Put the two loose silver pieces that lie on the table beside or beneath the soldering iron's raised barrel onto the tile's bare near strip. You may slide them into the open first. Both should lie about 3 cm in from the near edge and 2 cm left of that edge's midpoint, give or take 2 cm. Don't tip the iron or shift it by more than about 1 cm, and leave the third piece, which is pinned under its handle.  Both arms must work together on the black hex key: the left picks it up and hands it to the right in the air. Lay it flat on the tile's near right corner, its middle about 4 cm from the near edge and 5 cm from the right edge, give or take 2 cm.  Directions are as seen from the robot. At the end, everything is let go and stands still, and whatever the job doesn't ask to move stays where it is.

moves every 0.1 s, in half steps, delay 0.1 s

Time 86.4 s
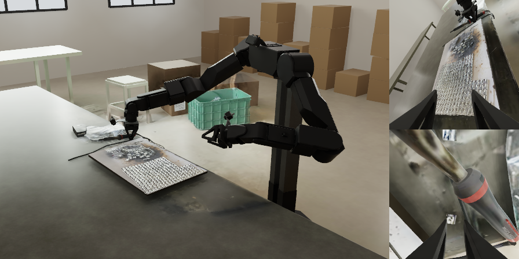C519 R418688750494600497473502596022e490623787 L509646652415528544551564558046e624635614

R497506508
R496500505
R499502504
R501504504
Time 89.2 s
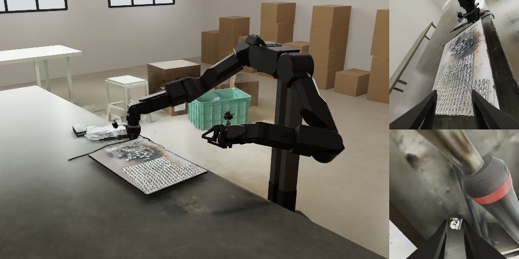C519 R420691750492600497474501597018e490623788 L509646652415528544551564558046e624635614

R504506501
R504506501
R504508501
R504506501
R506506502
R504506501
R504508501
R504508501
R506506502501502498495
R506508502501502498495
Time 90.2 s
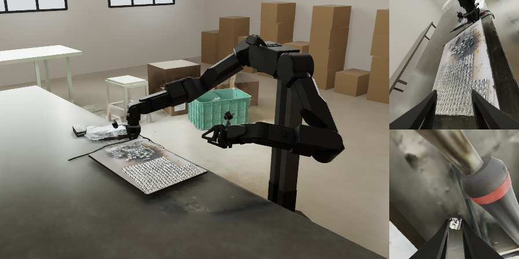C519 R420691750492600497474501597016e490623789 L509646652415528544551564558046e624635614

R504506499498500499495
R504506499
R506508500
R507508498
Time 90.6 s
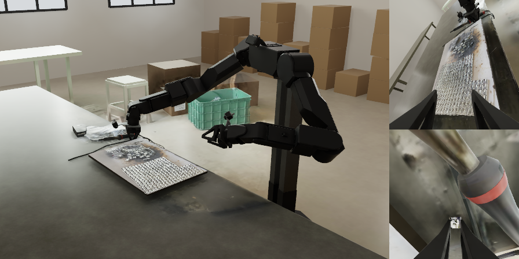C519 R419691751492600497474501597012e490623789 L509646652415528544551564558046e624635614

R507508498
R507508498
R507508498
R507508498
R507508498
R506508500501500498495
R506508500501500498495
R504508499501500498495
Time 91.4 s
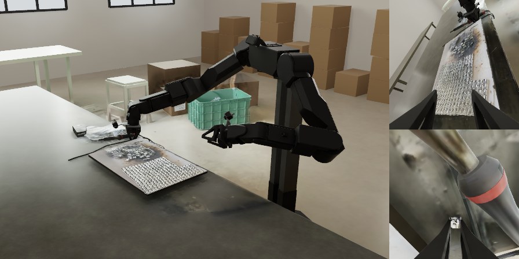C519 R419691751492600497475501597012e490623789 L509646652415528544551564558046e624635614

R504508499501500498507
R504506499
R505506498
R505506498
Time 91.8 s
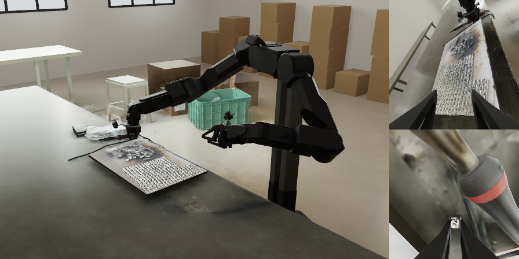C519 R419691751492600497475501597012e490623789 L509646652415528544551564558046e624635614

R504506499
R504506499
R504506499
R505508498
R505506498
R504506499
R501484498
R499460497
R496420499
R489382500498500506500
R503384480495490513500
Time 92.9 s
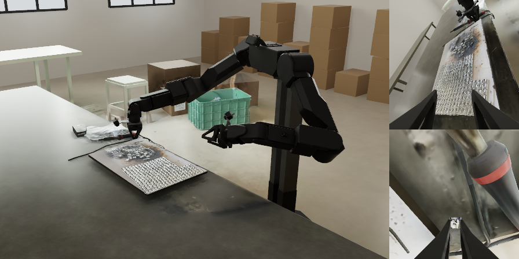C519 R423682751498600498475501597012e491623792 L509646652415528544551564558046e624635614

R521400448492482516500
R537438428492476516500e500492523
R542474430493476514500e501494515
R542490447500476513500
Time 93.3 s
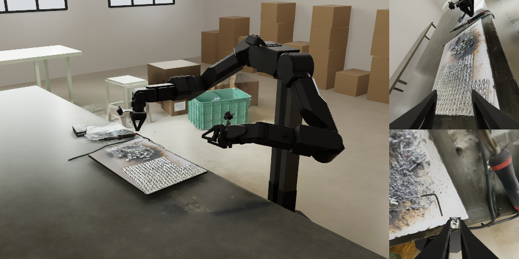C519 R430671739491599492463504593012e491623797 L509646652415528544551564558046e624635614

R524490468499486508500
R527492461498484510500
R534490448496482511500e493486502
R547492436496478511500e490484498
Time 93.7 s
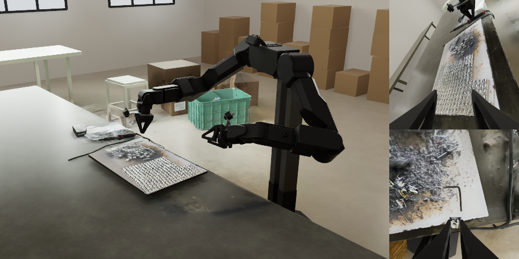C519 R438672730488598487454506589012e492624798 L509646652415528544551564558046e624635614

R526486463503482510500
R515476463498486512500
R524480451495484513500
R540484436495478513500e490488486
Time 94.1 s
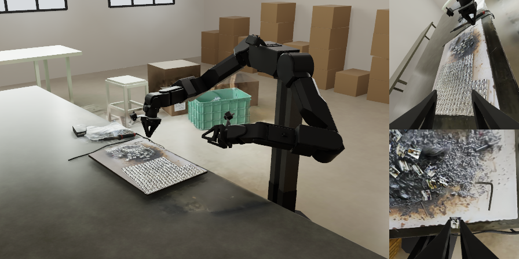C519 R444672723484598485444504583012e492624797 L509646652415528544551564558046e624635614

R535494449497482508500e488482487
R535490449497480508500
R525474441493482512500
R539476427493478512500
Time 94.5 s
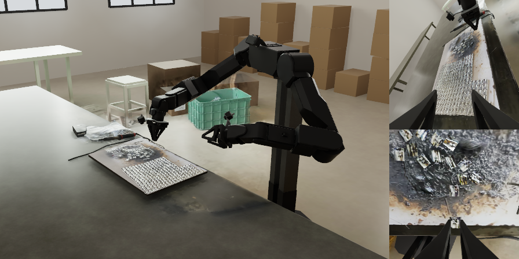C519 R452674715483597481435503576012e492624795 L509646652415528544551564558046e624635614

R533482439495482509500e486486474
R532490446497484509500e488486474
R529492449498482512500
R527484444495482513500
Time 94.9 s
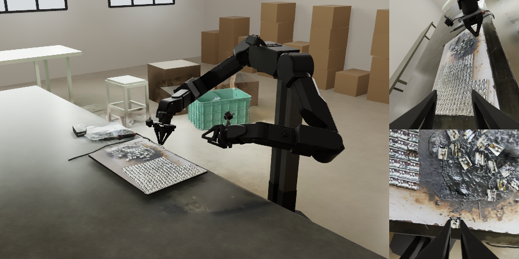C519 R460676706481595477428502569012e491625790 L509646652415528544551564558046e624635614

R529492443495488507500
R525500454498494506500
R519506466
R514508478e495494479
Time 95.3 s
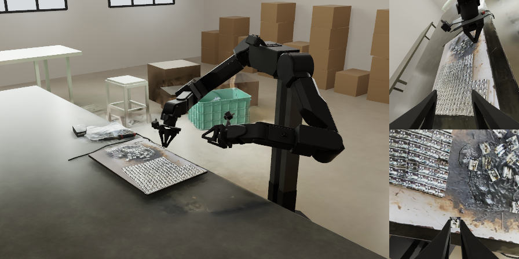C519 R466676697480594474424502565012e491626785 L509646652415528544551564558046e624635614

R509506482e492490480
R504500482
R499492478
R499494480
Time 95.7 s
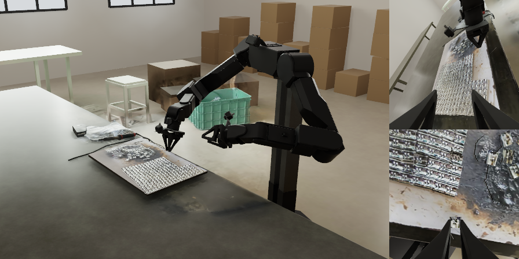C519 R469679694481594474424502564012e492627783 L509646652415528544551564558046e624635614

R497498486
R494500487
R494500487
R495498492
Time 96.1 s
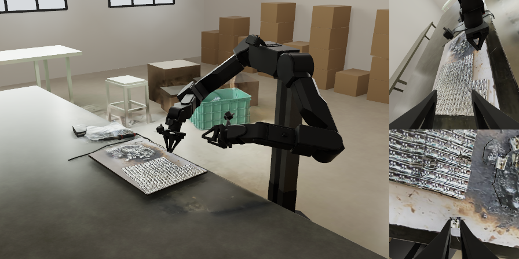C519 R470679692480594473423502564012e492628781 L509646652415528544551564558046e624635614

R493498495
R492498499
R492498499
R492496499e491486495
R490496498e491486495
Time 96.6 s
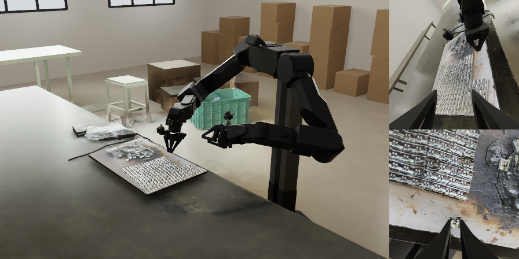C519 R471680692480594473424502565012e492628780 L509646652415528544551564558046e624635614

R490494498
R482486498
R482486498
R482486498
R482486498
R485488499
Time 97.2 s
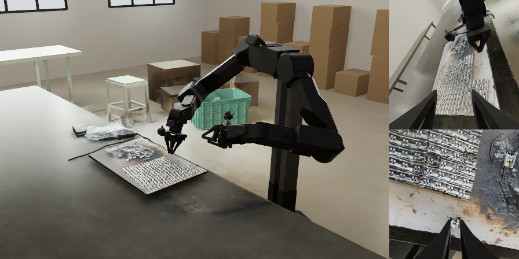C519 R471680692480594474423502564012e492627780 L509646652415528544551564558046e624635614

R492492499
R496498501
hold
R496498501
R497498501
R496498501
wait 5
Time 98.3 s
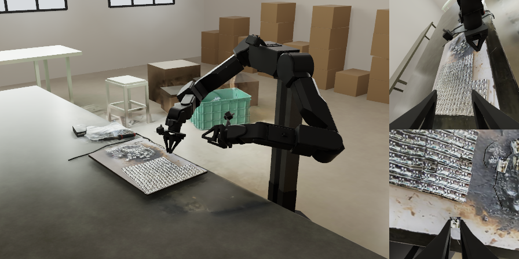C519 R470679692479594474424501564012e491626780 L509646652415528544551564558046e624635614

hold
R500506500
R500510500
R502512501
R504516499
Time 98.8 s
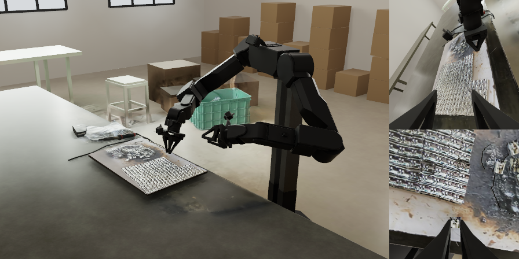C519 R468680692478594474424500565012e491626780 L509646652415528544551564558046e624635614

R507520498
R509520499
R513522498
R515526499
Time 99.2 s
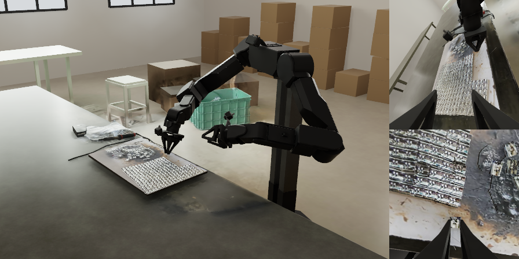C519 R467681692477594474424500565012e491626779 L509646652415528544551564558046e624635614

R517526500
R517528500
R516528497
R515526499
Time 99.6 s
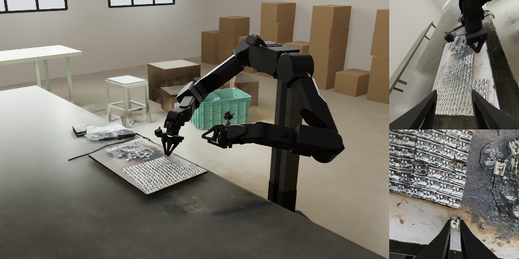C519 R467683692477594474424500565012e492627779 L509646652415528544551564558046e624635614

R500500500500500500500
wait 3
R507498498
R513494498
R520494497
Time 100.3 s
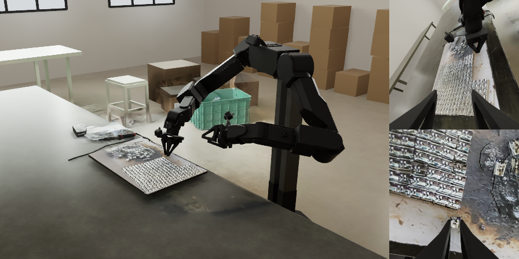C519 R467683692476594475425499566012e492627779 L509646652415528544551564558046e624635614

R525496494
R524498494
R523506496
R522510497
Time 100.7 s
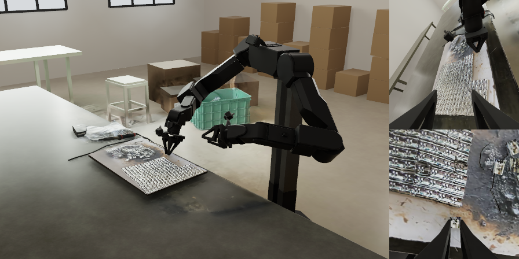C519 R468682692476593474425499566012e492627779 L509646652415528544551564558046e624635614

R524512498
R522516497
R518512498
R518510498
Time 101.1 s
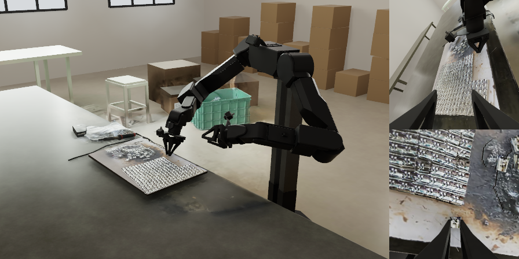C519 R469683692476594474425499566012e492628779 L509646652415528544551564558046e624635614

R516508497
R516508497
R516508497
R516508497
R516508497
R514506497
R514506497
R511506498
R509506499
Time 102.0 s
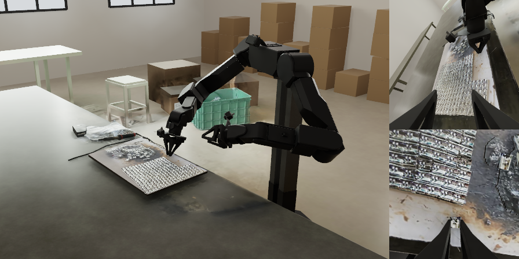C519 R469683692476593474425499566012e492628779 L509646652415528544551564558046e624635614

R509506499
R509506499501498498514
R509506499501498498506
R509506499
R509504499
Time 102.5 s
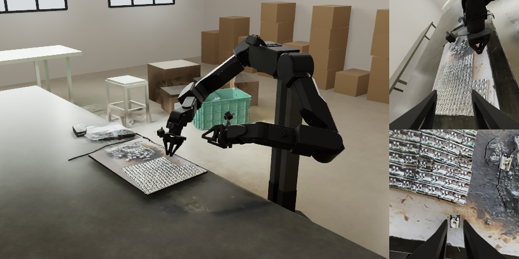C519 R470683692476593474424499566018e492628779 L509646652415528544551564558046e624635614

R506506500
R506504500
R506504500
R506478500
R506450502
R470426519497498508510
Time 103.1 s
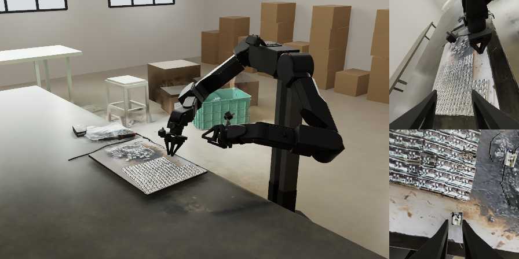C519 R473682692479595475424500565018e492627781 L509646652415528544551564558046e624635614

R426410539498500518510
R403426563499504521518
R408446560500504519513
R422460551498504516507
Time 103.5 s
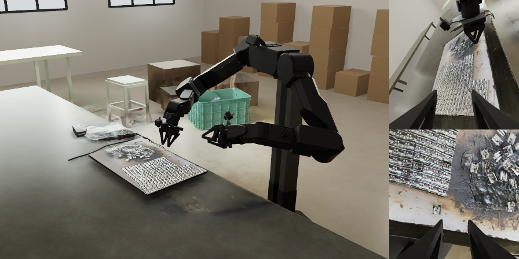C519 R463673700471593475423493563038e489621787 L509646652415528544551564558046e624635614

R437462533497504514500
R431460539500506513514
R422458544498504516514
R407456558500508519508
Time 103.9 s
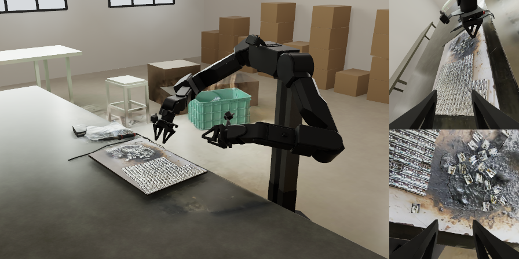C519 R456669705466590473421488561051e488618793 L509646652415528544551564558046e624635614

R423464555502510513500
R425462547500508513513
R422458546498504516513
R408454560500508519507
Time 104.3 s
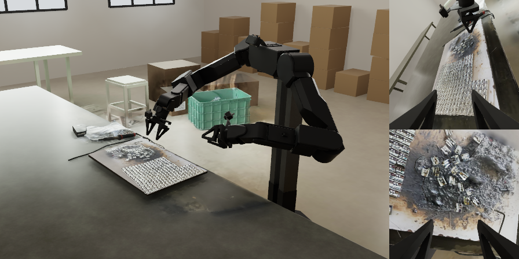C519 R446667712460588474422483560064e488614798 L509646652415528544551564558046e624635614

R423460555501510515500
R427462550500508513514
R424458547499504515514
R409454565500510517508e503480533
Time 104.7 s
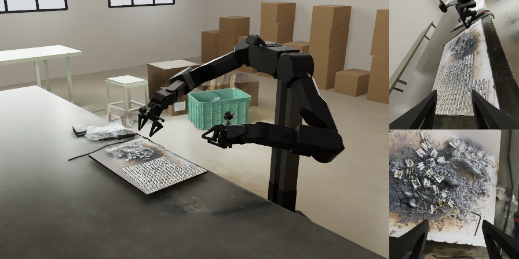C519 R437665719454585474423477559077e488611803 L509646652415528544551564558046e624635614

R421458559501512515500e503484527
R432464554498510512513
R432466552499504515513
R415460569500508517507
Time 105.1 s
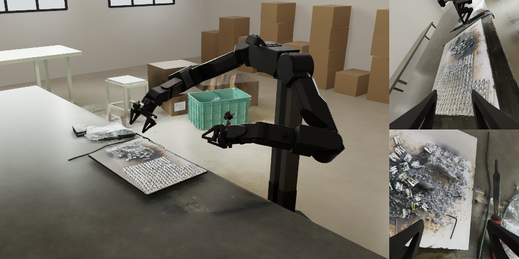C519 R427662726447581474425471560089e488609806 L509646652415528544551564558046e624635614

R427460561502510513500
R425466554505508515510
R420472545508504520509
R420476552508508518506
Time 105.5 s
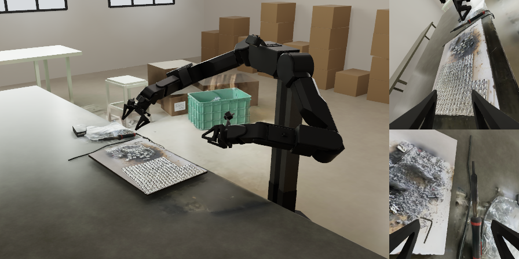C519 R415659734439576477429462559098e488607808 L509646652415528544551564558046e624635614

R424492545518508519500
R422502533527506525500
R427512518528504523500
R434512512527504520500
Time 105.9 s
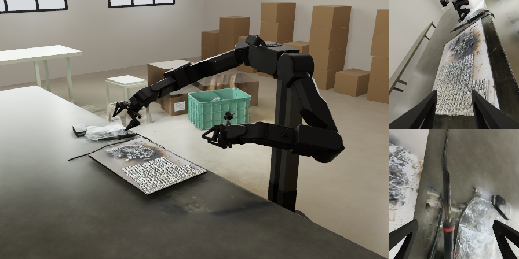C519 R404663739429569489436443552099e486605803 L509646652415528544551564558046e624635614

R452500517517506512500e492502463
R460500517511508510500e494506468
R463504514507510509500
R471516511509508505500
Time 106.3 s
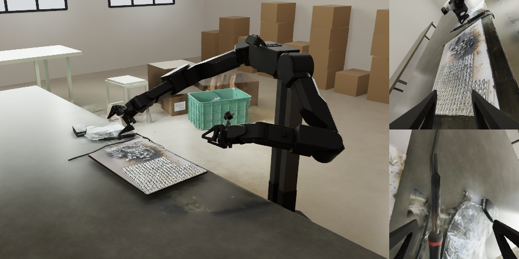C519 R397666741424564498442433546099e484607794 L509646652415528544551564558046e624635614

R481512506508506503500
R483508513506506502500
R482508515505506504500
R484508514505504504500
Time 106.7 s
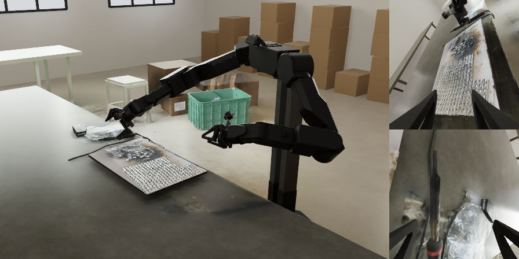C519 R395669740423563502444430544099e483608789 L509646652415528544551564558046e624635614

R488510509504504501500
R488510509506504502500
R487510508505504504500
R489506507
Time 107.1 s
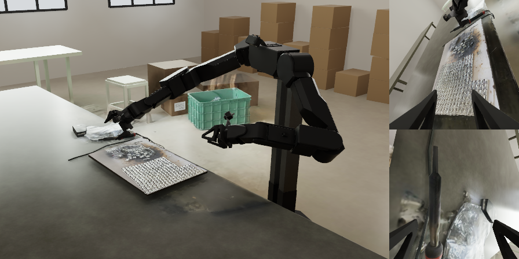C519 R394672739422562503445428543099e483609786 L509646652415528544551564558046e624635614

R491502512
R491496514
R491494514
R491494512
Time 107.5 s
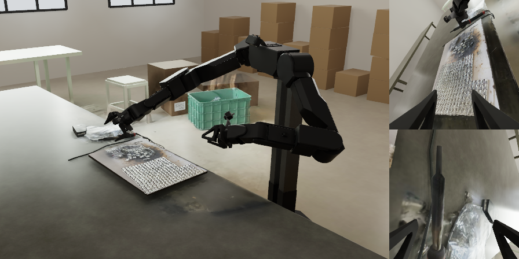C519 R394673739422562504445428543099e483609785 L509646652415528544551564558046e624635614

R491494512
R491494512
R492494510
R494494504
R495492502
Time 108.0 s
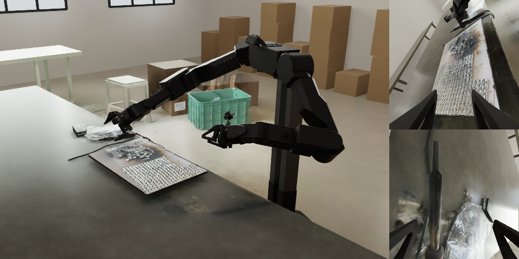C519 R394673741422562505445428543099e483609784 L509646652415528544551564558046e624635614

R496492501
R496492501
R496492501
R497492501
R496492501
R497494501
R497494501
R497494501
R497494501
R497494501
R497494501
R498494499
R499496497
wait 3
R495508502
R492518505499500497500
R490528509497500497500
R491528507
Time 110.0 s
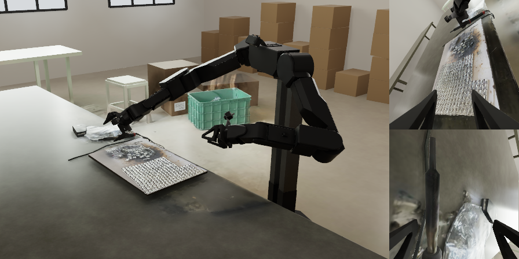C519 R391674741421561503445428543099e483610783 L509646652415528544551564558046e624635614

R495522507
R497522508498504499500
R497522508497504503500
R502522507
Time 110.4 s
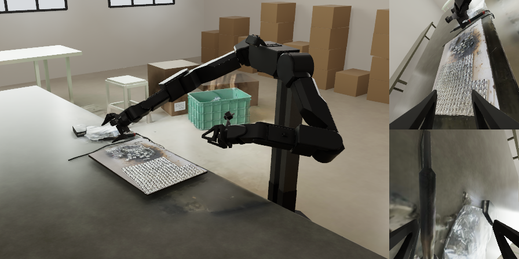C519 R389676742420560503447427544099e484610781 L509646652415528544551564558046e624635614

R503524510499504502500
R498518510500504506500
R502518507501502504500
R502518507501502504500
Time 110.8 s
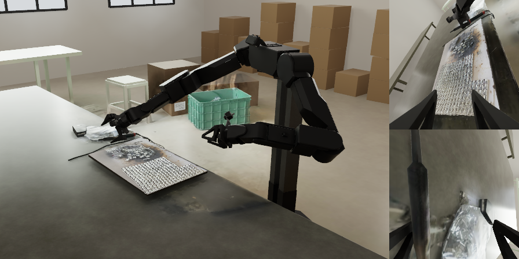C519 R388677744418556504451425545099e484612779 L509646652415528544551564558046e624635614

R500516513501504509500
R503518510
R508522501
R507514498
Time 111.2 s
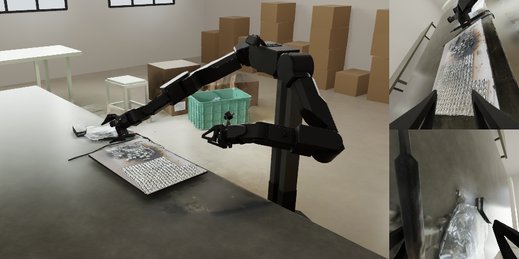C519 R387677746415552506456423546099e485613779 L509646652415528544551564558046e624635614

R506512496
R505512498
R505512498
R505510498
R505510498
R505510498
R505510498
R505510498
R505510498
R505510498
R505510498
R504506501
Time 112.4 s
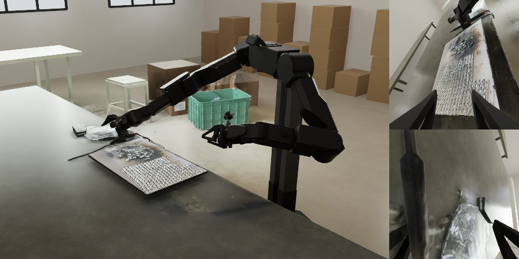C519 R388678745415553506456423546099e485614778 L509646652415528544551564558046e624635614

hold
hold
hold
R496500505502504501500
R491500512503510503500
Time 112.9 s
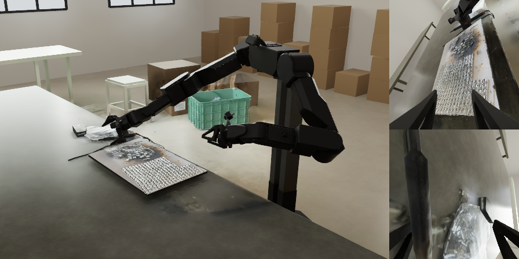C519 R388679746415553507456423546099e485614777 L509646652415528544551564558046e624635614

R493500508503508503500
R492500504502508501500
R490500511500510500500
R490496509500508500500
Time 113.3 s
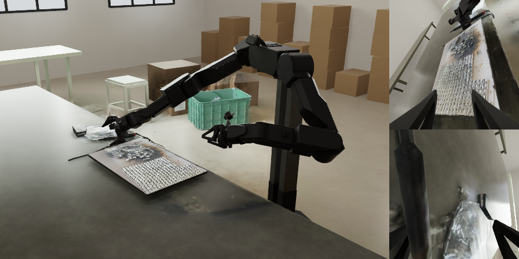C519 R387680747415551512459422547099e485614773 L509646652415528544551564558046e624635614

R493494508
R493494508
R494494506
R496494505
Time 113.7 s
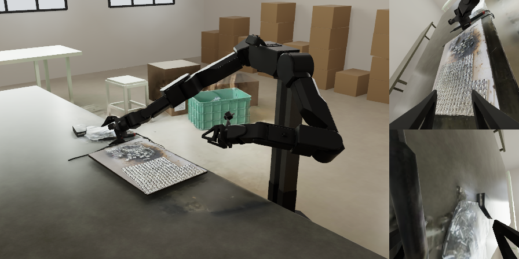C519 R386680747415551513460421547099e485614771 L509646652415528544551564558046e624635614

R496494505
R496494505
R496494505
R496494505
R497494503
R497494503
R497494503
R497494503
R497494503
R496494501
R496494499
R497496503
R497496503
R497496503
R497496503
R499496504
R497496503
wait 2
